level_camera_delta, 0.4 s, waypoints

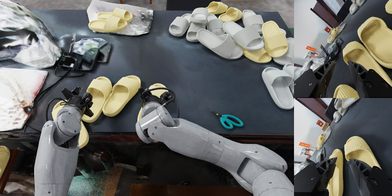R 8 651 485, -5 55 84, 56 71 -43, 35. L -266 663 518, 2 41 91, 61 71 -33, 33. Camera 771, 0 81 59, 100 0 0

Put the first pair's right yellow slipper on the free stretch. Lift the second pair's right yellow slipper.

R497546548500500500499 L500538551500501500501
